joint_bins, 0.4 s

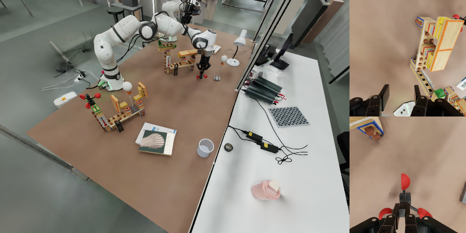R joints 48 60 -20 -55 18 112 -92, 624 -52 83, 1 0 -100, 84 55 1, 14. L joints -33 -27 -9 -146 -43 133 -63, 306 158 323, -2 -56 -83, 77 -53 35, 45. Camera 865 -1173 860, -23 55 -80, 89 46 6

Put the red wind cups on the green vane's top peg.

128 126 128 129 127 126 128 0 128 128 128 128 128 128 128 128
